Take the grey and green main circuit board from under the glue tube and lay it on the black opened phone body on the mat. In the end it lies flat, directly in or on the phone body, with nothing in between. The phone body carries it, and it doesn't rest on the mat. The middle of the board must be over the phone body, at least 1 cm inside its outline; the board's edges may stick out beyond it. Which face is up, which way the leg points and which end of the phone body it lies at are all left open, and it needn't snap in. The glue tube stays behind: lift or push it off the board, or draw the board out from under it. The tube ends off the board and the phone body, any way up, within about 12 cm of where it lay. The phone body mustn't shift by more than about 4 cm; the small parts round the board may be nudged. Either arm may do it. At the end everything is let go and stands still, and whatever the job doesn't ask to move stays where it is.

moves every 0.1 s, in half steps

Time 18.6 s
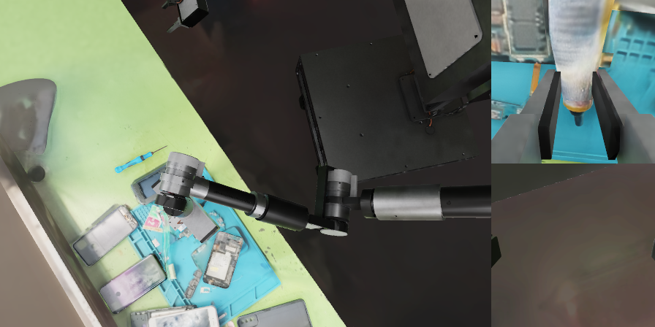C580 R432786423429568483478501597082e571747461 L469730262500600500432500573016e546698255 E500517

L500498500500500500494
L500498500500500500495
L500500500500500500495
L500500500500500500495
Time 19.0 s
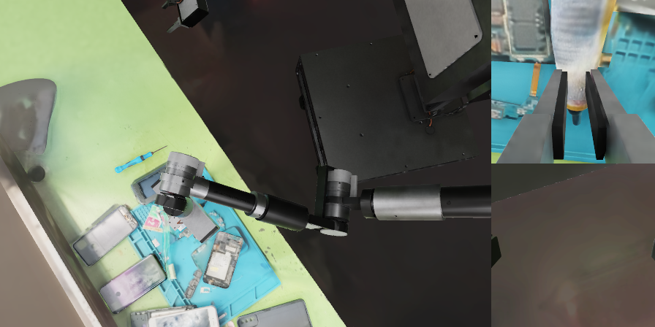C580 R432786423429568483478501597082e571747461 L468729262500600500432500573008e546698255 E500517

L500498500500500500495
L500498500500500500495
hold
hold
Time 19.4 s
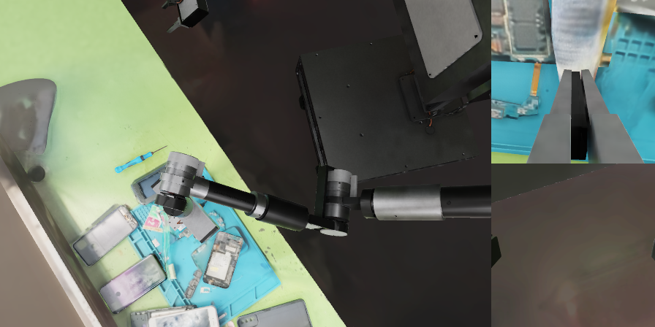C580 R432786423429568483478501597082e571747461 L468729262500600500432500573000e546698255 E500517

hold
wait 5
L500500500500500500539
L500500500500500500539
L500500500500500500517
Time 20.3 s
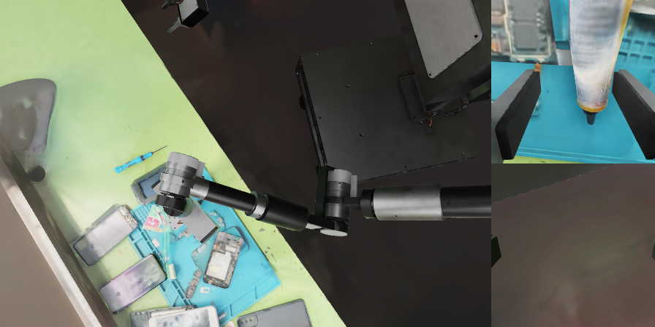C580 R432786423429568483478501597082e571747461 L469730262500600500432500573039e546698255 E500517

hold
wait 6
L501500504
L501500506
L500502510
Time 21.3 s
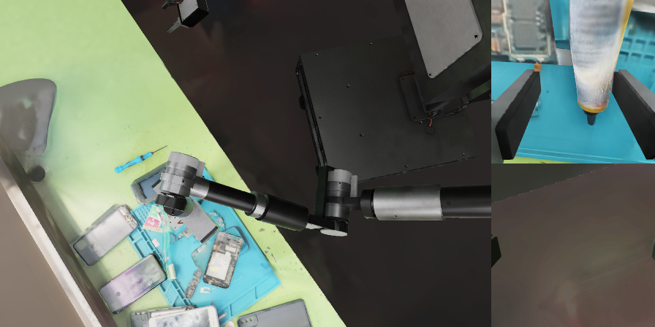C580 R432786423429568483478501597082e571747461 L469730262500600500432500573039e546698255 E500517

L499504512
L499508512e501500484
L500510510e502500480
L502508502
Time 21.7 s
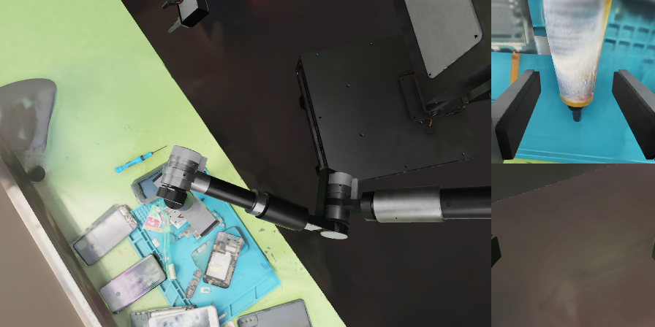C580 R432786423429568483478501597082e571747461 L468731265500600500432500573039e546698254 E500517

L502504502
L500502502500498500495
L500500500500498500495
L500498500500500500494
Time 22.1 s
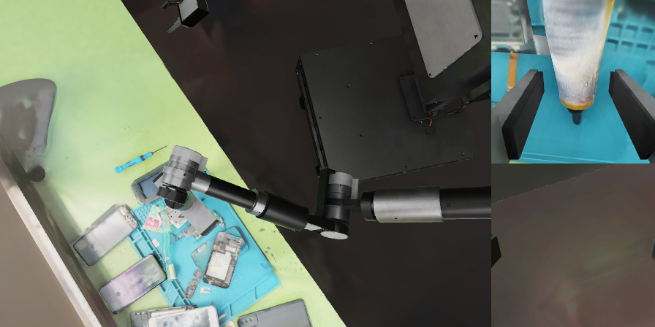C580 R432786423429568483478501597082e571747461 L469732265500600500431500573034e546699254 E500517

L500498500500500500494
L500498500500500500494
L500498500500500500494
L500500500500500500494
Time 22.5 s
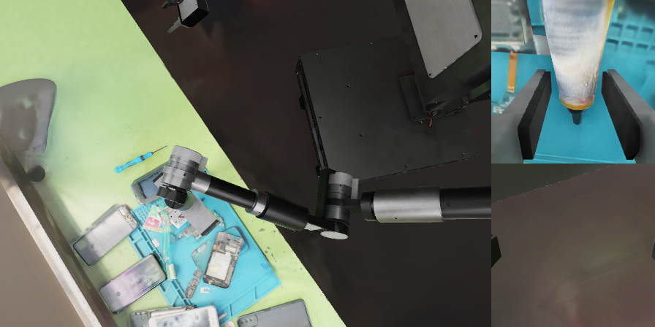C580 R432786423429568483478501597082e571747461 L469732265500600500431500573026e546699254 E500517

L500500500500500500494
L500498500500500500494
L500498500500500500494
L500498500500500500494
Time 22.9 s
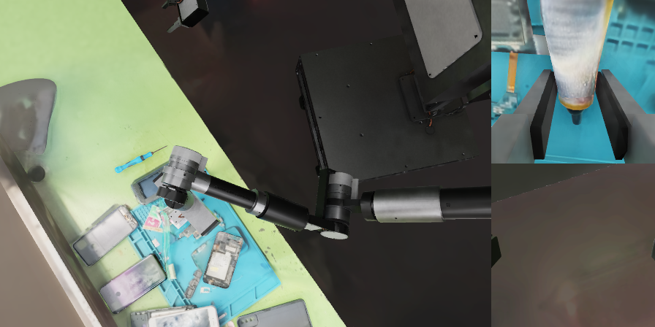C580 R432786423429568483478501597082e571747461 L469732265500600500431500573021e546699254 E500517

L500498500500500500495
L500500500500500500495
L500500500500500500507
hold
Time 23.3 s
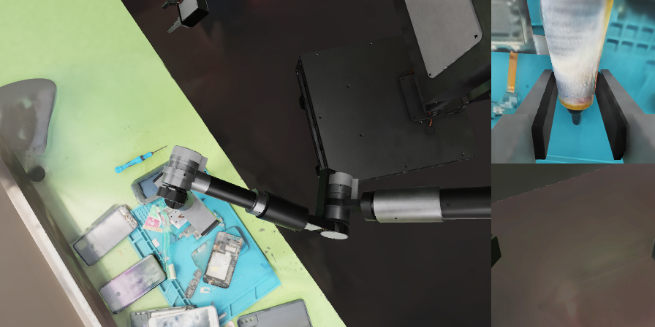C580 R432786423429568483478501597082e571747461 L469732265500600500431500573020e546699254 E500517

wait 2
L502492502
L505488505
L510478510500502500500
L513470515500506500500
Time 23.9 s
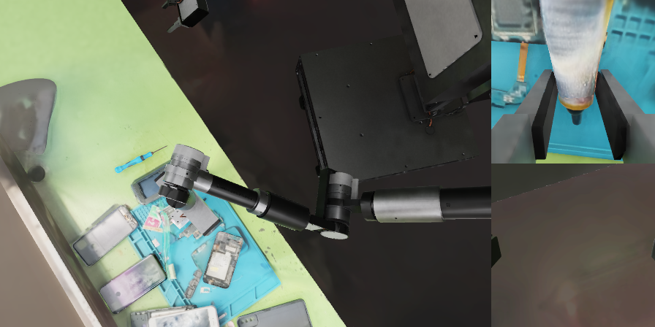C580 R432786423429568483478501597082e571747461 L470730265501600500432501573020e546699253 E500517

L516472520500516502500e499496485
L519478525500526500500e500498480
L521488525500536500500
L521496527500542500500
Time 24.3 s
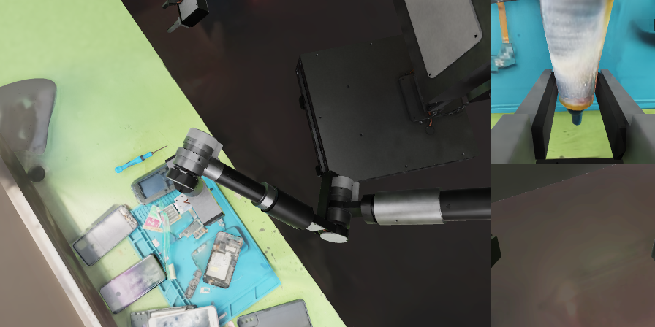C580 R432786423429568483478501597082e571747461 L474726271500600501446499584020e546698252 E500517

L521502527500542500500
L519506525500540500500
L515514517500528500500
L510522510500518500500e508510479
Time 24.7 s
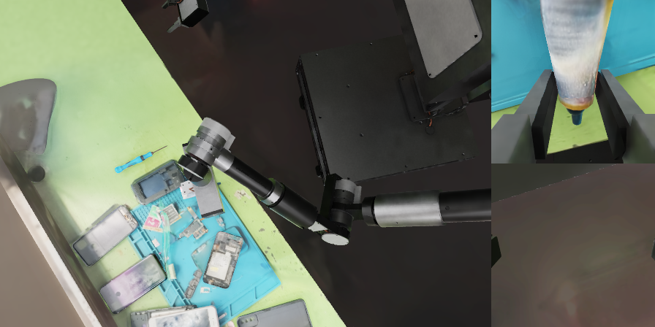C580 R432786423429568483478501597082e571747461 L478728277500600501473499596020e547701251 E500517

L505526505500510500500e508508479
L500524498
L502516500
L502508500
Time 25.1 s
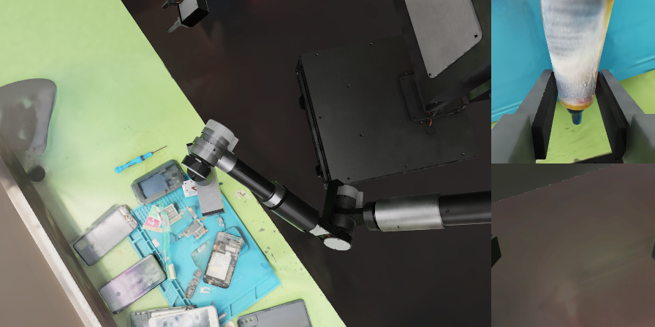C580 R432786423429568483478501597082e571747461 L478731277500600501476499597020e549702248 E500517

L500504500500500500516
L500500500500500500516
L500498498500500500505
hold
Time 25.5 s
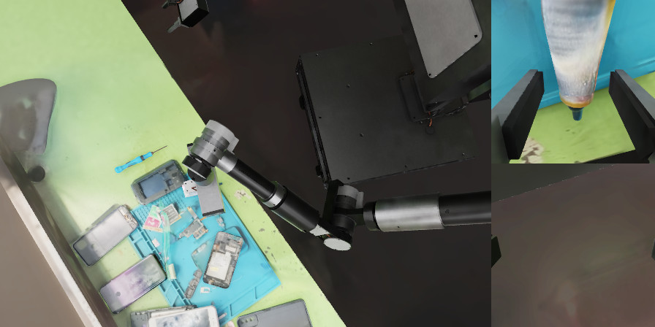C580 R432786423429568483478501597082e571747461 L478732277500600501476499597036e549702248 E500517

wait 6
L500490500
L500482502
L498466500500504500500
L497452497500506500500
L492456490500518500500
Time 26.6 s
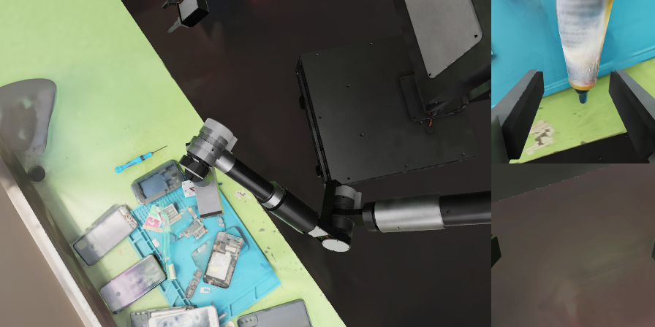C580 R432786423429568483478501597082e571747461 L478727276500600500478500598036e547699248 E500517

L487466483500530500500
L483478476500540502500
L481488472500546502500
L482492470498548500495
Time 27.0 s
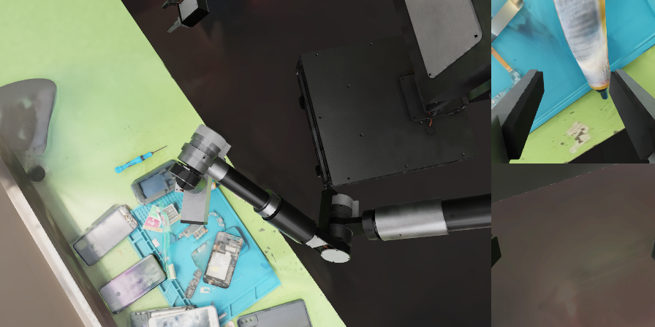C580 R432786423429568483478501597082e571747461 L475722272500600501514499599035e545692242 E500517

L482492470498548500495
L480492469500546500500
L480492469500546500500
L481490472498548500500
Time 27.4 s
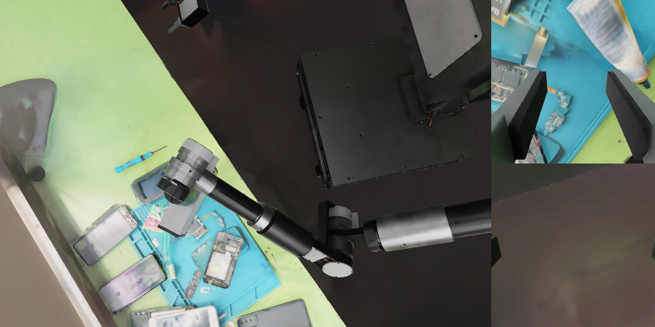C580 R432786423429568483478501597082e571747461 L471721266500600501549499587032e544686236 E500517

L481490472498548500500
L483494472500542500495
L485498474500540500495
L490508481500528502500e500500500
